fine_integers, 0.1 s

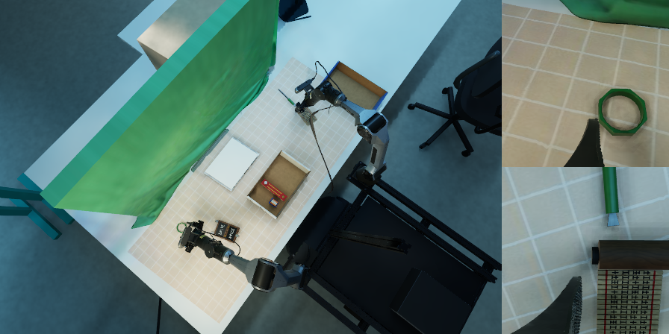R 460 -395 78, 21 -7 -97, -26 -97 1, 93. L 511 476 67, 74 22 -64, 28 -96 -1, 65. Camera 319 238 1218, 13 -16 -98, -78 -63 0
45971,-39485,7775,30565,-4023,3448,9296,51114,47632,6695,-27057,-3840,-12659,6527

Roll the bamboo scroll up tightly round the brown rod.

45946,-39480,7749,30566,-4020,3434,9324,51771,47977,6339,-27065,-3839,-12800,6602
